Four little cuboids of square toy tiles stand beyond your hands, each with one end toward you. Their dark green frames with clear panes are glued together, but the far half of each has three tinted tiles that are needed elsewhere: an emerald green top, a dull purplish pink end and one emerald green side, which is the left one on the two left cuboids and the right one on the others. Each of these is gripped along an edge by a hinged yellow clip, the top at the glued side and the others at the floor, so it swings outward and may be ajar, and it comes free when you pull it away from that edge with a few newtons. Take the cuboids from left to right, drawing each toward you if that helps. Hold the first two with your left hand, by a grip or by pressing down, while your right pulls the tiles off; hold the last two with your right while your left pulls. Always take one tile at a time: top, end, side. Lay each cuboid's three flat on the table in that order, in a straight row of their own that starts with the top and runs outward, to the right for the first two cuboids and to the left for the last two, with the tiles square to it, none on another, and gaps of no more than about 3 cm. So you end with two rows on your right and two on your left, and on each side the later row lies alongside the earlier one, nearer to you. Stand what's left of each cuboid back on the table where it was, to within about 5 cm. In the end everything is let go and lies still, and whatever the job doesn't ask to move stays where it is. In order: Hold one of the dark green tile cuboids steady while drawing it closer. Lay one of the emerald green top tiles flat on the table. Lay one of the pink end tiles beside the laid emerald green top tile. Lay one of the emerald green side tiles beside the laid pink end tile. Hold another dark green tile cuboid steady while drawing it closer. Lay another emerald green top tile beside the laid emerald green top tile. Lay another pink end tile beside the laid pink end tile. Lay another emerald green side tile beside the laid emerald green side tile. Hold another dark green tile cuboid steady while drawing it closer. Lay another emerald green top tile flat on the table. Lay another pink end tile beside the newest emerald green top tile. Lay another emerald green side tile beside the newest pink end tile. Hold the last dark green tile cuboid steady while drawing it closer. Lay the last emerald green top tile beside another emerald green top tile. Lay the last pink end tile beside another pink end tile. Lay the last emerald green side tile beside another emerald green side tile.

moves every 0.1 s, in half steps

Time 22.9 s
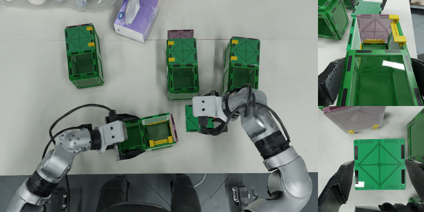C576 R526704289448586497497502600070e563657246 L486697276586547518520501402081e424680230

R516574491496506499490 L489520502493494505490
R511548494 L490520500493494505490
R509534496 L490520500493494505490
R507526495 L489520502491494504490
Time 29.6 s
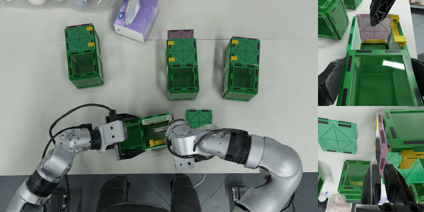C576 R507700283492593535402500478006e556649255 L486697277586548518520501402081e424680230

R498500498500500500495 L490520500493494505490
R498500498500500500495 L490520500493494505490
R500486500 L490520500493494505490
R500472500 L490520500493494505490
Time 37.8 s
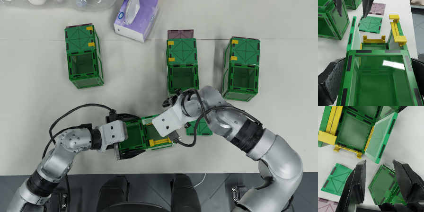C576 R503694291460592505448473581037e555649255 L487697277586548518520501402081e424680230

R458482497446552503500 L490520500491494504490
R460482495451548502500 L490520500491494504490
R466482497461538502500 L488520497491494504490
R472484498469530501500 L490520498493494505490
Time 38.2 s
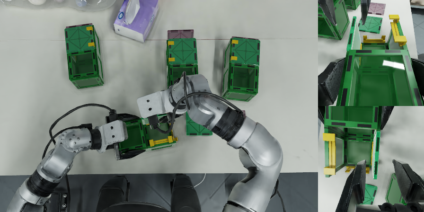C576 R498693291460591490473499596037e547649260 L487697277586548518520501402081e424680230

R482484500483518502500 L490520500493494505490
R487486501493508503500 L490520500493494505490
R490486500 L490520500491494504490
R490486500 L490520500491494504490
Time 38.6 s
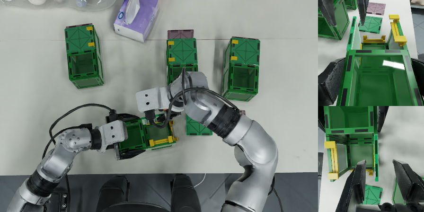C576 R497693291460591487479505598037e545649261 L487697277586548518520501402081e424680230

R488486499 L488520497491494504490
R489486502 L490520498493494505490
R492490500 L490518500493494505490
R494496499 L490520500493494505490
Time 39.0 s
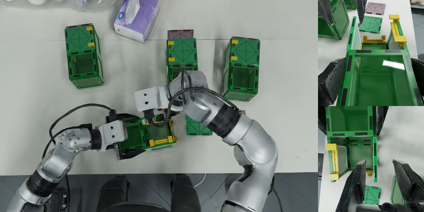C576 R496692291459590488479504598037e545649261 L487697277586548518520501402081e424680230

R496498499 L490520498491494504490
L490520500493494505490
L490520498491494504490
L490520498493494505490
L490520498491494504490
R501520496 L490520500493494505490
R499542494502500500500 L490520500493494505490
R502550492 L490520500493494505490
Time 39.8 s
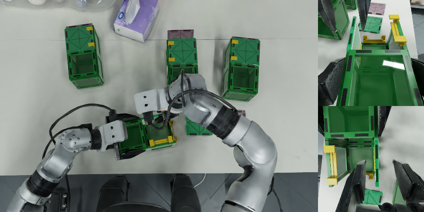C576 R496695290458590487479504598037e545650261 L487697277586548518520501402081e424680230

R502546492504500499500 L490520500491494504490
R503530497 L490520498491494504490
R505516497 L490520498491494504490
R506508501500500498463 L490520500493494505490
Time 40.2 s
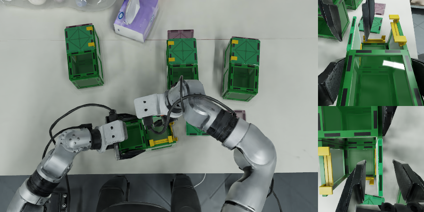C576 R495699289457590489479502598037e546653261 L487697277586548518520501402081e424680230

R506508499500500498463 L490520498493494505490
R506508499500500498478 L490520500493494505490
R506508499500500498495 L490520500491494504490
R506508499498500498495 L490520500491494504490
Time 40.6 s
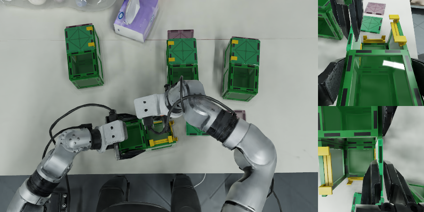C576 R495699289457590489478501598006e546653261 L487697277586548518520501402081e424680230

R506508499498500498495 L488520497491494504490
R506494499 L490520498493494505490
R504478499 L490520500493494505490
R504464499 L490520500493494505490
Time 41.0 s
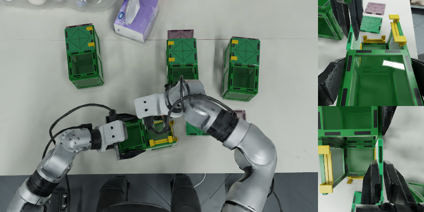C576 R496698289458590489478501598006e546652261 L487697277586548518520501402081e424680230

R502452498 L488520499491494504490
R496444499 L488520499491494504490
R494440499 L488520497491494504490
R494458499 L490520500491494504490
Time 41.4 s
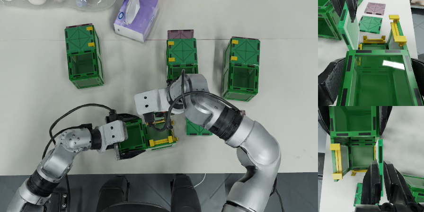C576 R497690290459591489479502598006e546648261 L487697277586548518520501402081e424680230

R494478499 L490520500491494504490
R492488498 L488520499493494505490
R492488500 L490520498493494505490
R492488500 L488520499491494504490
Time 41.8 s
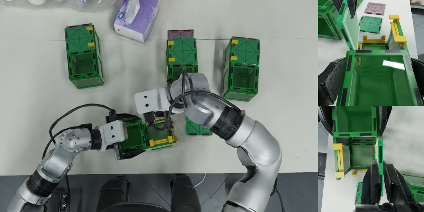C576 R497689289459591489479502598006e546647261 L487697277586547518520501402081e424680230

R492488500 L488520499491494504490
R494492499 L490520498491494504490
R498496500 L490520500493494505490
L490520500493494505490
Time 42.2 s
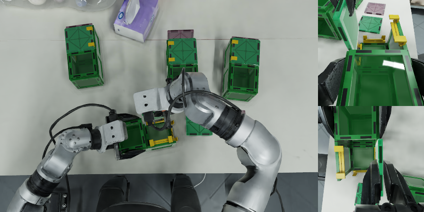C576 R496688289458590489478502598006e547647261 L487697277586547518520501402081e424680230

L490520500493494505490
L488520497491494504490
R534502505 L497508497493498505490
R565506512 L505496495495502505490
R605514515 L485484501495492505490
R624518514504498501495 L464476506495480503490
